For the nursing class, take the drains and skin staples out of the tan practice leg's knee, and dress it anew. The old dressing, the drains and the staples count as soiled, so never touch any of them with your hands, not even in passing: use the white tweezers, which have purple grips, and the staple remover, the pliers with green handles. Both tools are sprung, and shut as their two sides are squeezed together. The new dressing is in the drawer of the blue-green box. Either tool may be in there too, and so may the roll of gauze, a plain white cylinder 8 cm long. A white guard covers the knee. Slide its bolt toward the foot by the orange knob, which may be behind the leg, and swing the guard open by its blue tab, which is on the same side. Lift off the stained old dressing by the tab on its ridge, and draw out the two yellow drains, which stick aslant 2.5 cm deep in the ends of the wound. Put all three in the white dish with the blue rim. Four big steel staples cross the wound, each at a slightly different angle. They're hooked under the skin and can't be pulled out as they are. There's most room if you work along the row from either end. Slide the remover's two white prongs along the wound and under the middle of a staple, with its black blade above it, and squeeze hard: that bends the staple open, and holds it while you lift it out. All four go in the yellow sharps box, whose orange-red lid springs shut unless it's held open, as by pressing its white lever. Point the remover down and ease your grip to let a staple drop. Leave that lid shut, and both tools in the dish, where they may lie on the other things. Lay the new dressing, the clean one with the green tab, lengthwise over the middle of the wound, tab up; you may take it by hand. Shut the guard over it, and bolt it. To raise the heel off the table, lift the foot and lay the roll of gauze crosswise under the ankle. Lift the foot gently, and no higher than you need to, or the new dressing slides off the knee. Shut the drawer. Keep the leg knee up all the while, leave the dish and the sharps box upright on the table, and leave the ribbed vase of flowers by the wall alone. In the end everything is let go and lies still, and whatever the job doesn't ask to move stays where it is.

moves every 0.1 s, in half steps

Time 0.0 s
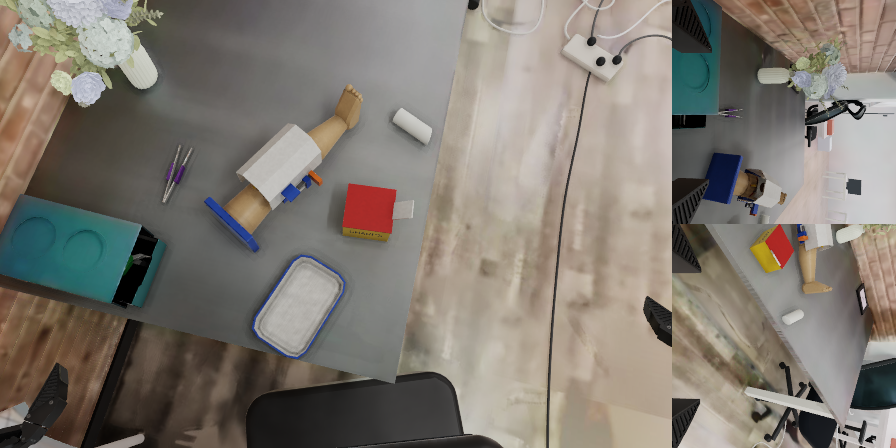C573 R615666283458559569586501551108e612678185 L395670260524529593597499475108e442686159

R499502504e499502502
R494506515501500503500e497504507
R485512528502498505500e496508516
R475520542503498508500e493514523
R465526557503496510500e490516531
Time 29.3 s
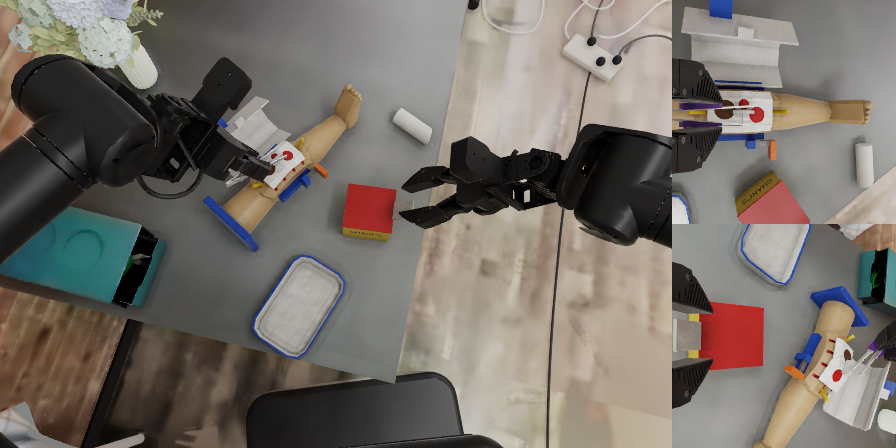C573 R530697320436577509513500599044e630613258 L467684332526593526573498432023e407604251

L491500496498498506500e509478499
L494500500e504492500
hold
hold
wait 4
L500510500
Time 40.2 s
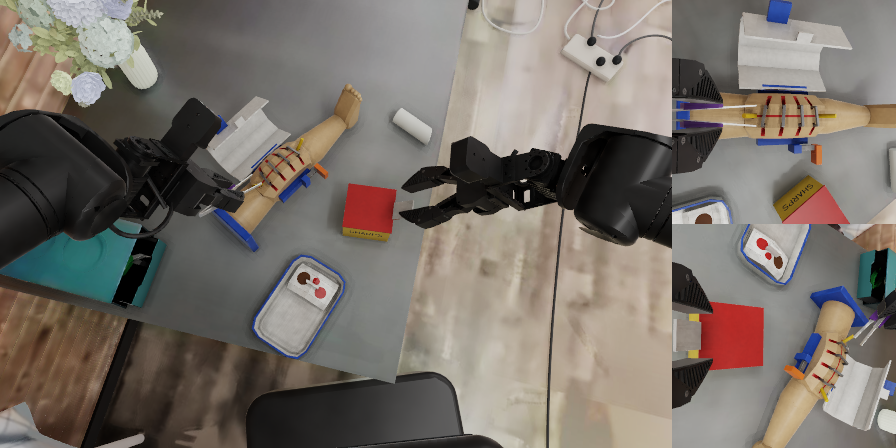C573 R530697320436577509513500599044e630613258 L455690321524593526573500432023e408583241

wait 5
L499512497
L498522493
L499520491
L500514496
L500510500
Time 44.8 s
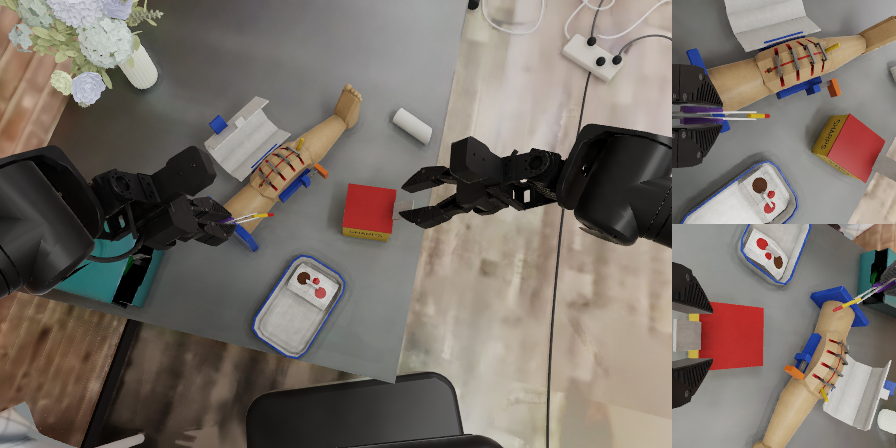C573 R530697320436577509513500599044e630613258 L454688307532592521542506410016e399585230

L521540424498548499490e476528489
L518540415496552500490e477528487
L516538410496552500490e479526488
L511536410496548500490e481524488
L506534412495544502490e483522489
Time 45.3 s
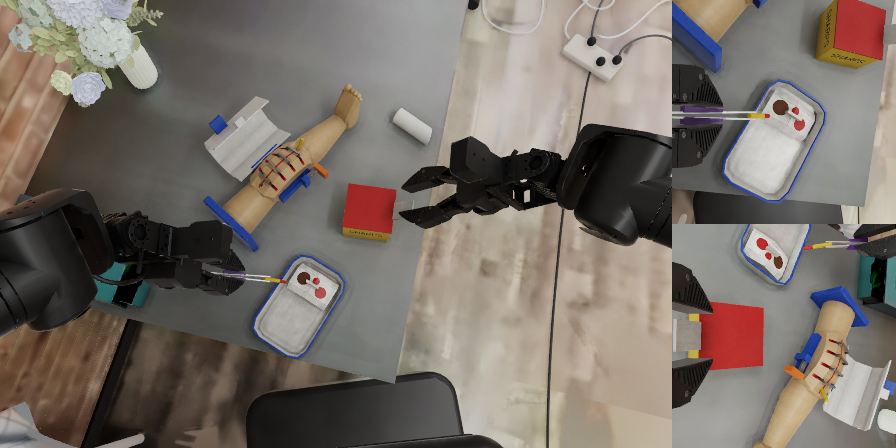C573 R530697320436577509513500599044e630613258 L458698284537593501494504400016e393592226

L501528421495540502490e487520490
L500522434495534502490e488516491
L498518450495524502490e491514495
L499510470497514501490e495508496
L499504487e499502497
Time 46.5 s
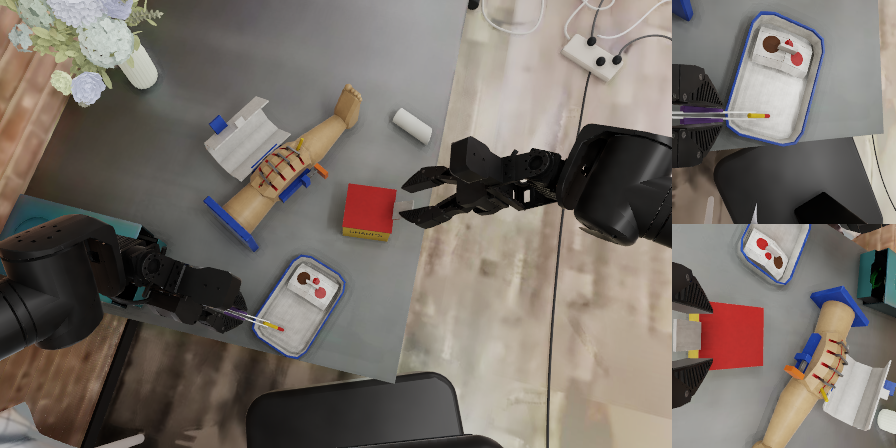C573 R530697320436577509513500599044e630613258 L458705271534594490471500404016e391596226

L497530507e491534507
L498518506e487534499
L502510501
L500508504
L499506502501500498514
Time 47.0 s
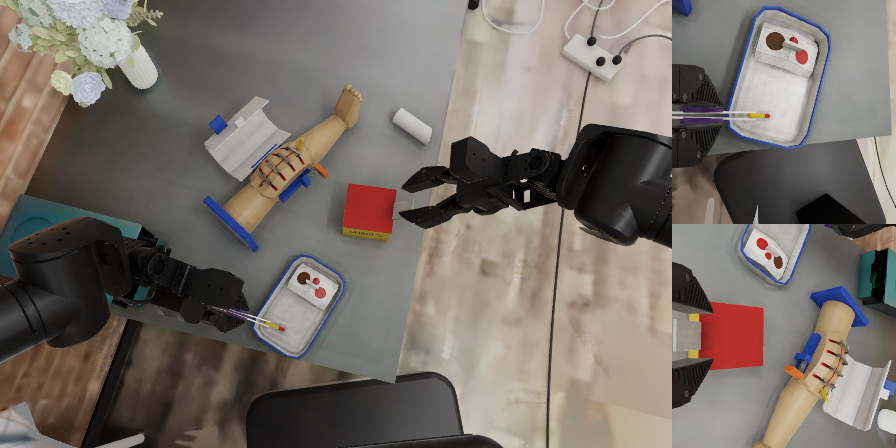C573 R530697320436577509513500599044e630613258 L458709272534593490471500404017e390601227

L499502504501500498505
hold
hold
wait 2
L500498500
L500492500
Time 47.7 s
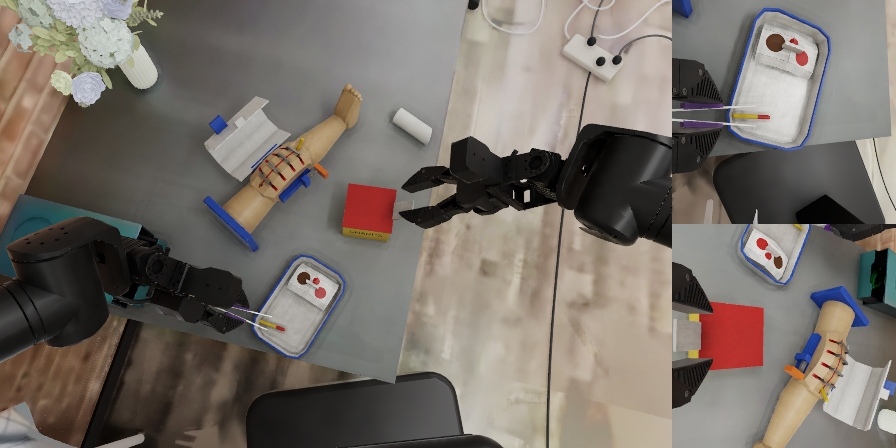C573 R530697320436577509513500599044e630613258 L458709272535593490471501404023e390601227

L500482500
L500472500e490506481
L500470500e489506479
L503474503
L504474506
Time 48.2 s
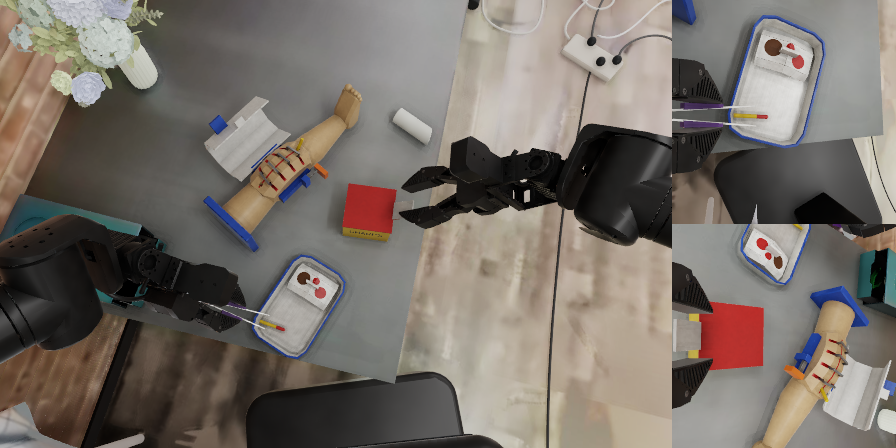C573 R530697320436577509513500599044e630613258 L457704272535593490471501404023e388601223

L505472508
L506470513
L504470512
L501470513
L501476513
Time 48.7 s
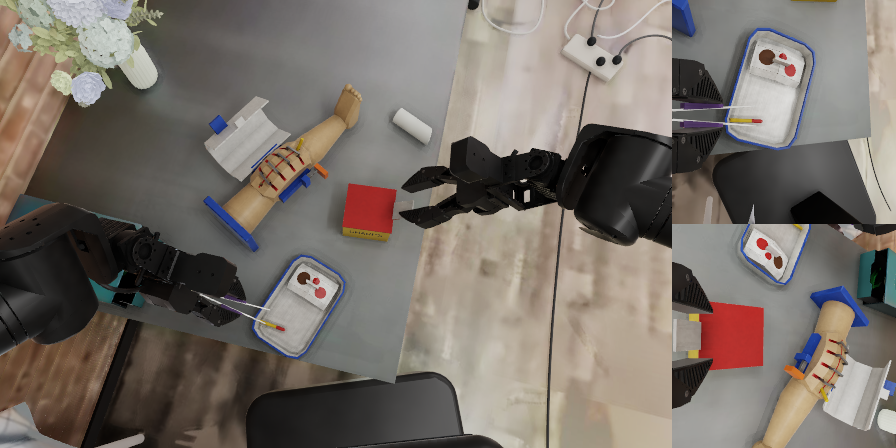C573 R530697320436577509513500599044e630613258 L458697274535593490471501404023e389599223

L501488509
L500496504
hold
hold
L496498511501498503500e503496503
L485496544504488506500e509490514
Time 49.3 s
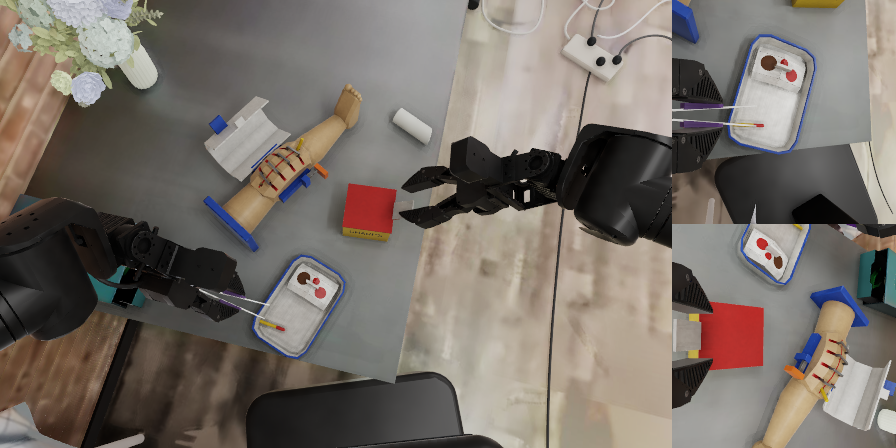C573 R530697320436577509513500599044e630613258 L458696277534594491472501404023e390598224

L473492586508476512500e519486529
L464486626513466516500e528482545
L463476655517458517500e538482558
L464466675519452516500e547484567
L476456679520450514500e555490575
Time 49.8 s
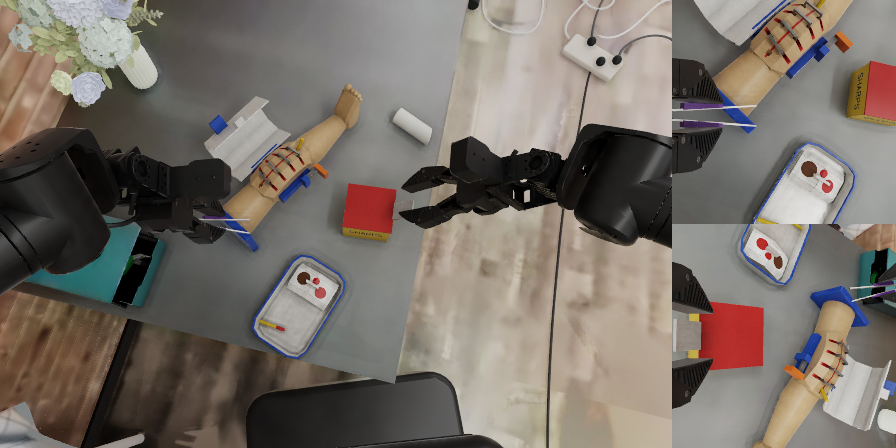C573 R530697320436577509513500599044e630613258 L449690312520597513507512401023e399594237

L491452672520448510500e564498578
L514450658518448505500e571506581
L534456633513450501500e578514580
L555466603504452495500e582522577
L569482570497456490500e583530569
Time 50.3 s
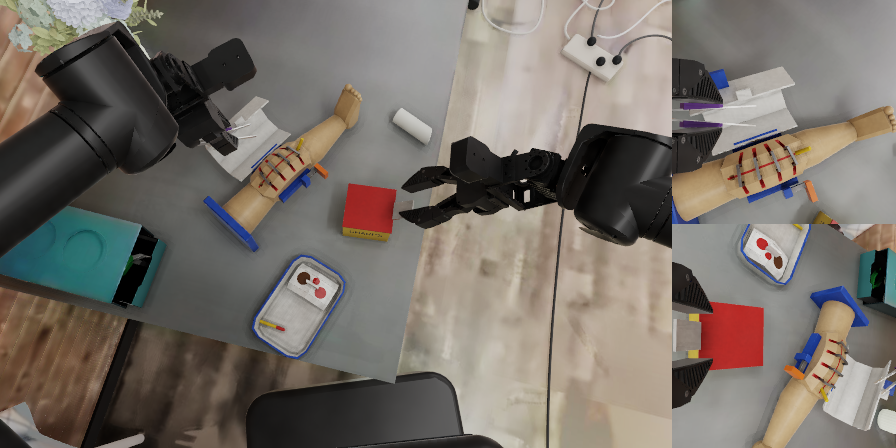C573 R530697320436577509513500599044e630613258 L455680345507596528550521416023e417596256

L579498539492460488500e578536558
L579512511485466488500e573536550
L580518492482472486500e567536539
L569520482482478486500e553530529
L555516479485484490500e540524520
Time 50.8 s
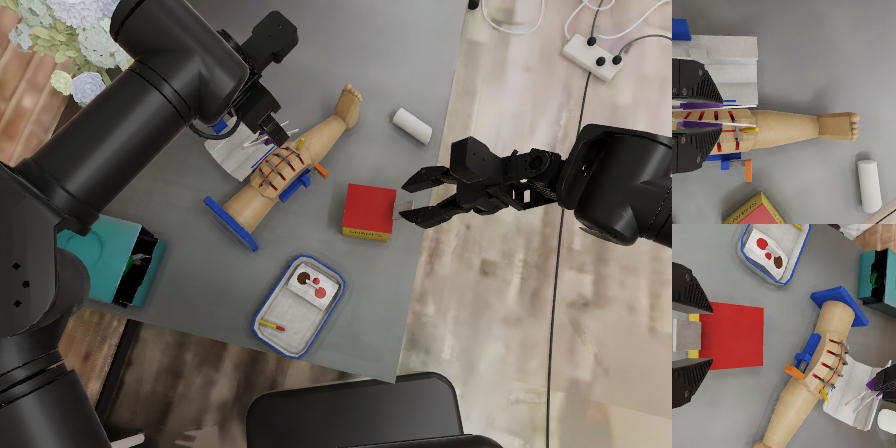C573 R530697320436577509513500599044e630613258 L473683346511598517572504430023e433604266

L532510484490492494500e524516511
L516504493e509506504
hold
hold
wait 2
L499512497
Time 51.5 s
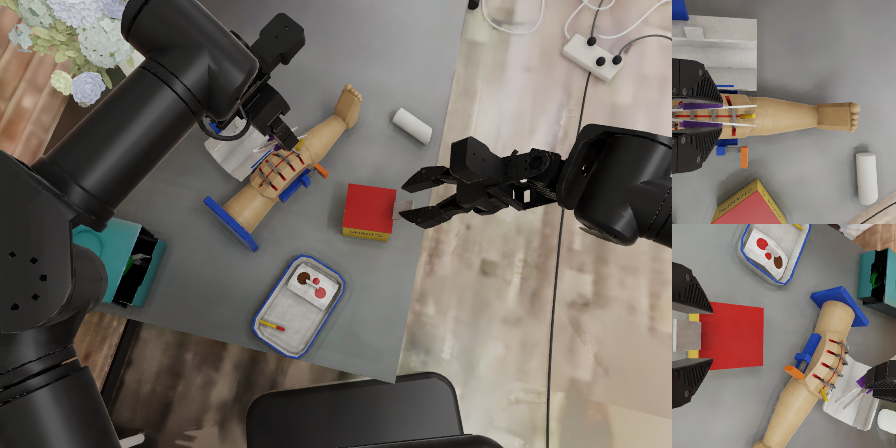C573 R530697320436577509513500599044e630613258 L476684344513598514573500432023e436606268

L498524495500498500500
L498522495
L501522496e504502501
L501526498e504502501
L494518500
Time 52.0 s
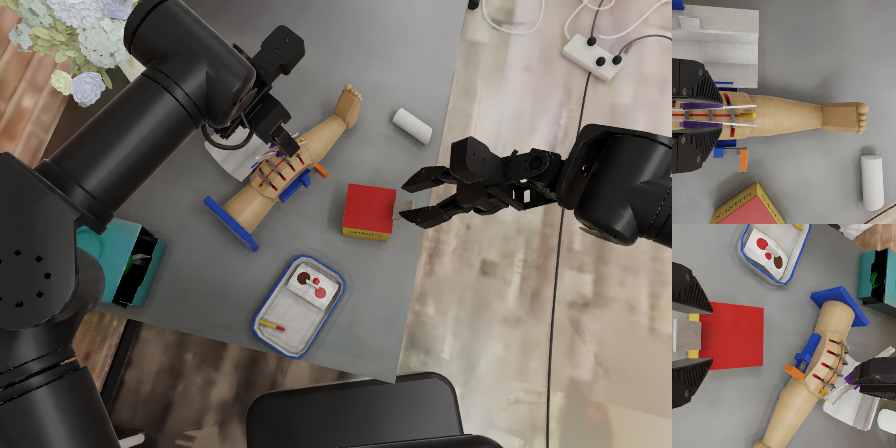C573 R530697320436577509513500599044e630613258 L476690344513598514574500433023e435607268

L498510499
L498510499
L499514497
L499514497
L499508497497500501477
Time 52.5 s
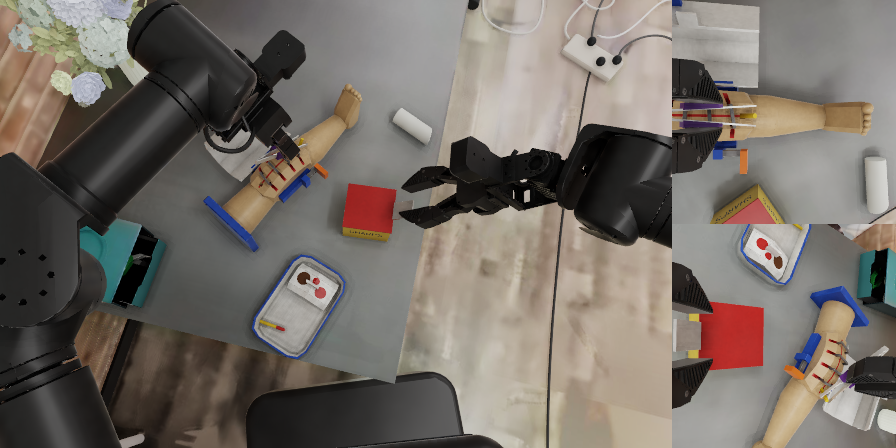C573 R530697320436577509513500599044e630613258 L476692344513598514574500432020e434608268

L498504499497500501477e506494500
L497502501500500500483
L498502499500500500485
L498500499500500500484
L498500499499500502484
L501496503
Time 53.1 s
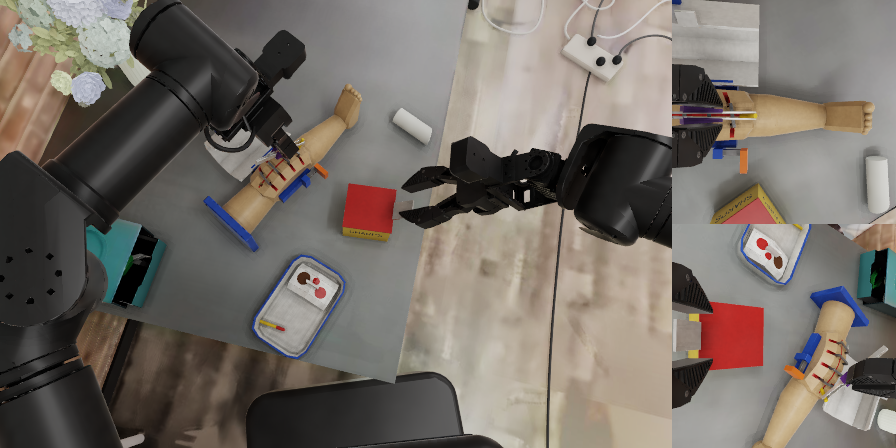C573 R530697320436577509513500599044e630613258 L476692344513598513574500433016e436607268

L502492505
L507484509
L512476513
L511474515
L511476515
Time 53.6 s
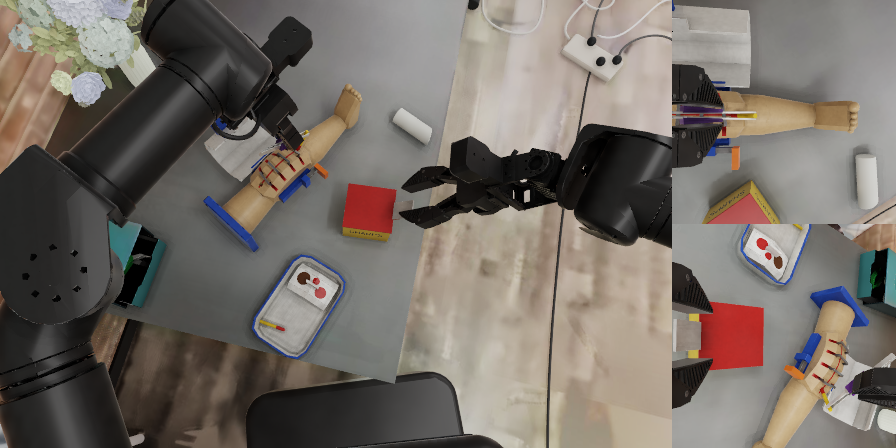C573 R530697320436577509513500599044e630613258 L478688346512598513574500432016e440606269

L505486508
L500482504
L499476504
L500474506
L498474499
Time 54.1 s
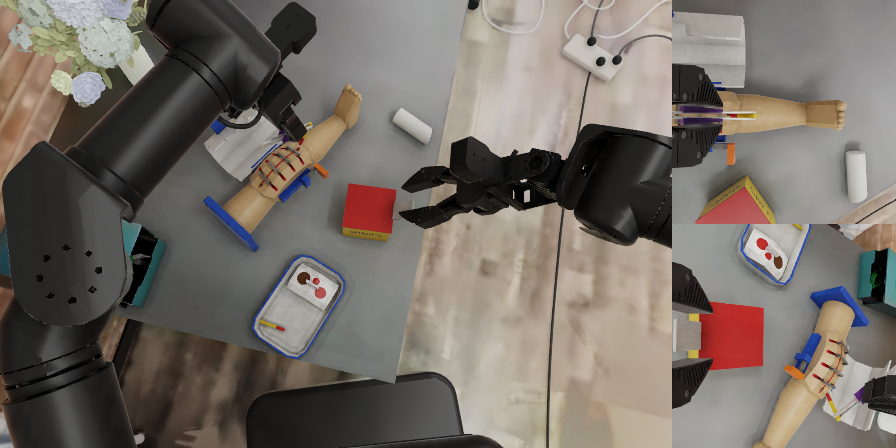C573 R530697320436577509513500599044e630613258 L480683347513598513574500432016e444603269

L494474493
L498470489
L500470489
L500470489
L499478491
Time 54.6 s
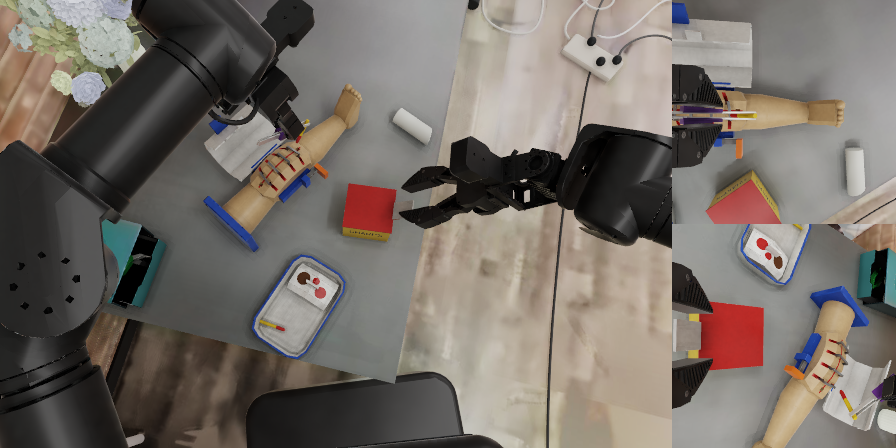C573 R530697320436577509513500599044e630613258 L479676345512598513574500433016e442599267

L500488496e497482492
L501496498e500486496
L492498503
hold
hold
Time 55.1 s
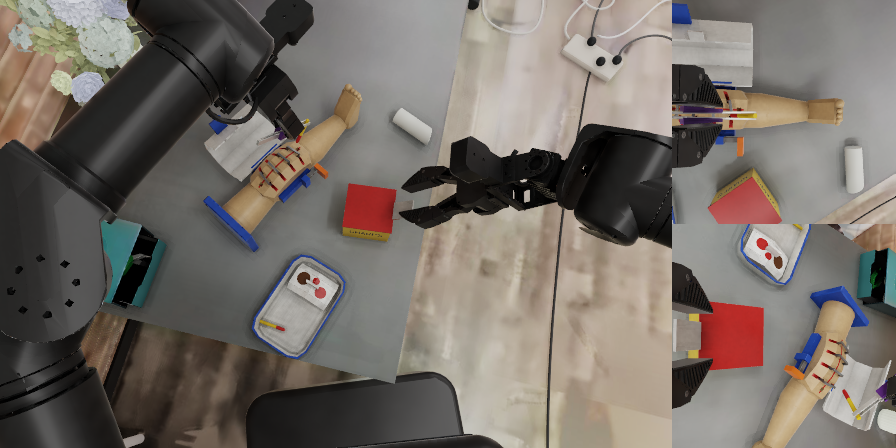C573 R530697320436577509513500599044e630613258 L479675344512598513574500433016e442597267

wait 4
L501502496e494500500
L502506490501504503490e489496496
L505512476500510504490e483492493
L505516465499516508490e480488490
L504522452498520510490e476484489
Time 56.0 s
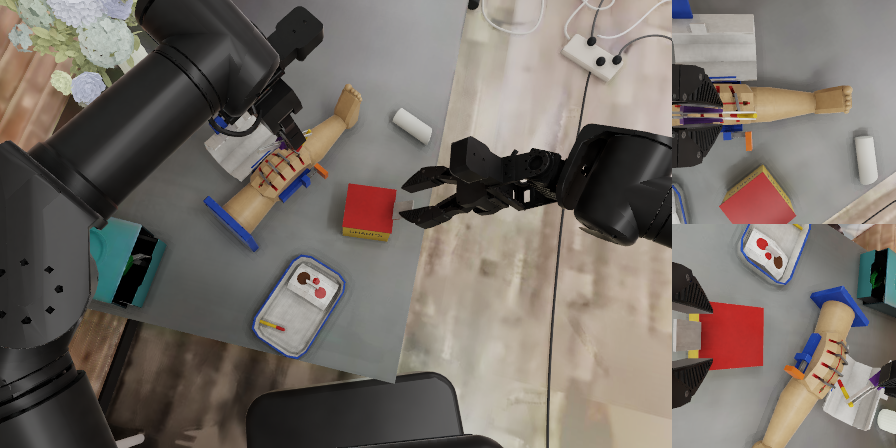C573 R530697320436577509513500599044e630613258 L480678340509599513568503427016e439595265

L502528441499522513490e472482485
L497534426497524514490e468480483
L498538411495526513490e467478481
L493542401495528513490e466478478
L489544391495528513490e464478475
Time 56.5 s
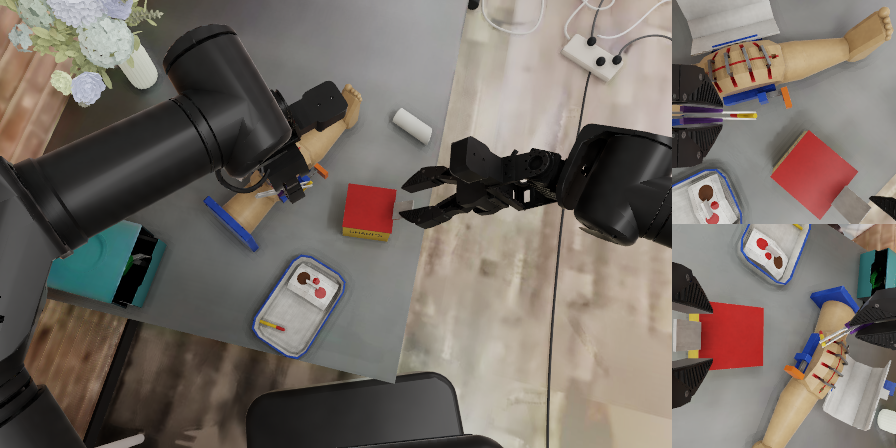C573 R530697320436577509513500599044e630613258 L480686322501599510552508415016e433591261

L485544383493526512490e464480475
L482542375490524509490e465482474
L478540374491524507490e465482474
L477536377491522507490e469484475
L477530382491520507490e475488477
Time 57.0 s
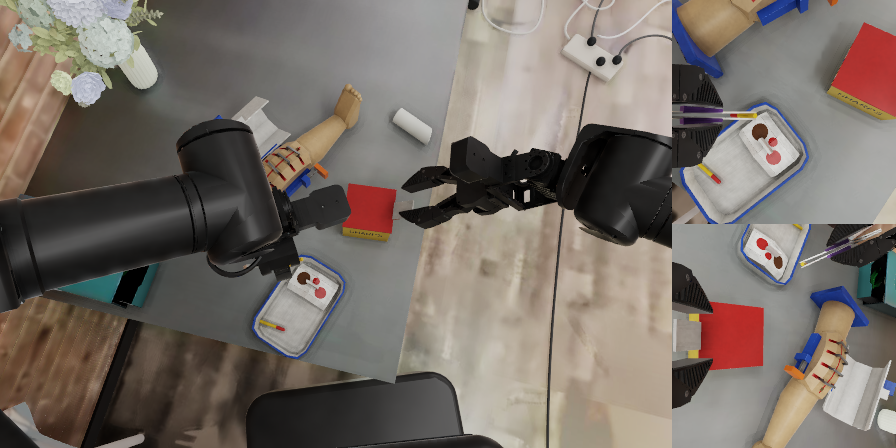C573 R530697320436577509513500599044e630613258 L476696292495600504532505405016e424586255

L478524395492516505490e478490481
L481518411492512503490e481492482
L485512434495510502490e486494486
L492508460496506500490e490496492
L496504483e495500496
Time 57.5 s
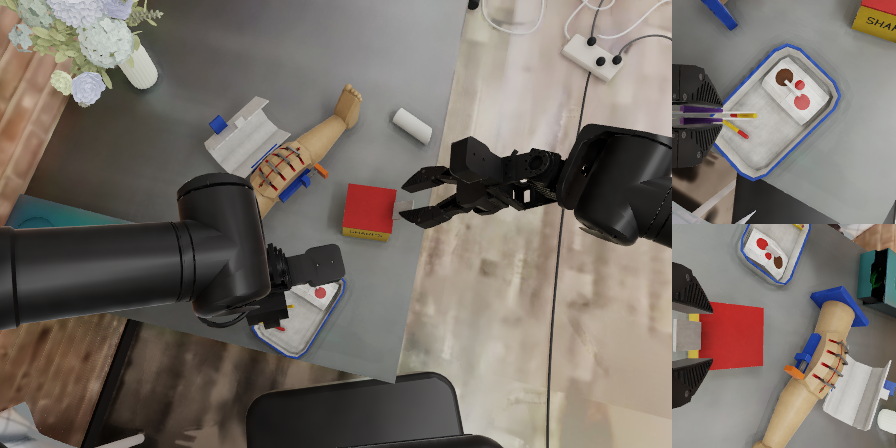C573 R530697320436577509513500599044e630613258 L472700273492600499522501402016e420585252

L498500495
hold
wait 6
L500512500
L500520500
L500524500
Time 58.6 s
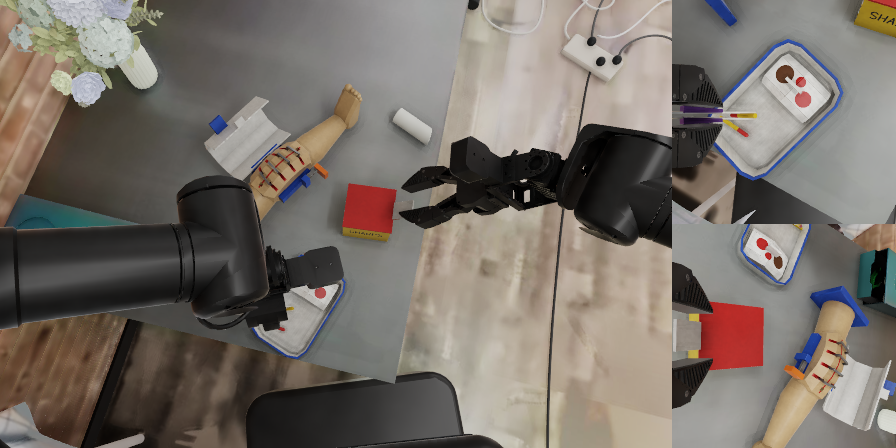C573 R530697320436577509513500599044e630613258 L472702273492600498522500402016e420586252

L499524502
L499522504
L499518502
L499514502
L501512503
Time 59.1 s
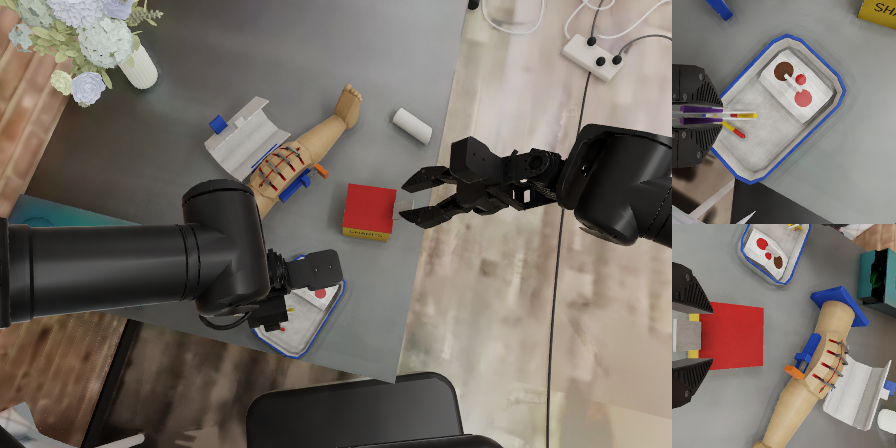C573 R530697320436577509513500599044e630613258 L471706273492600498522500402016e420588254

L501508503502500501514
L501504503502500501505
hold
hold
hold
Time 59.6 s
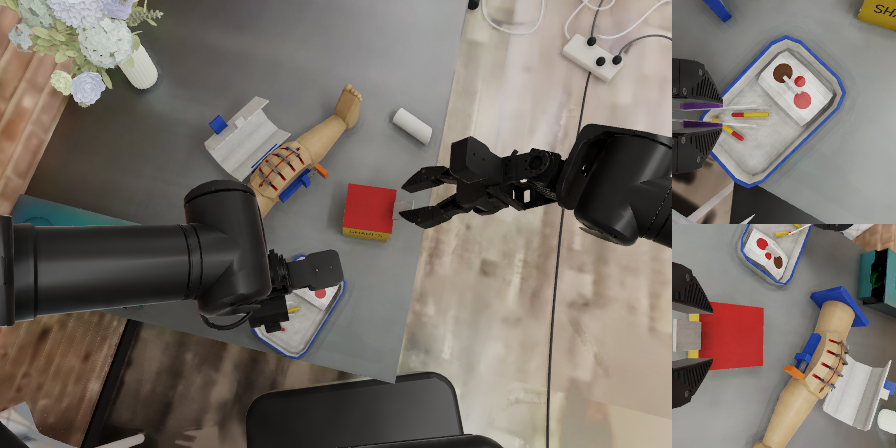C573 R530697320436577509513500599044e630613258 L472707273492600499522501402023e421588254

hold
L500496500
L500492500
L500482500
L500472500
L502466501
L501472503
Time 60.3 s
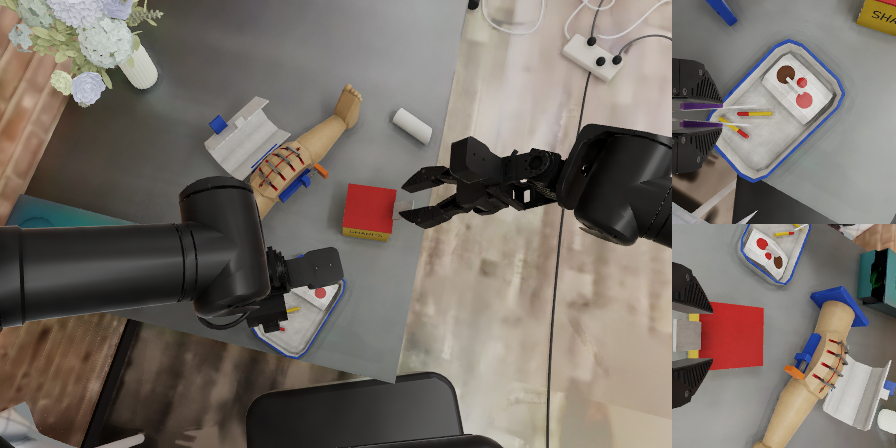C573 R530697320436577509513500599044e630613258 L471702273492600499522501402023e420586253

L501486503
L502494501
hold
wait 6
L500502500501498498500e491504496
L501510503504496491500e469516490
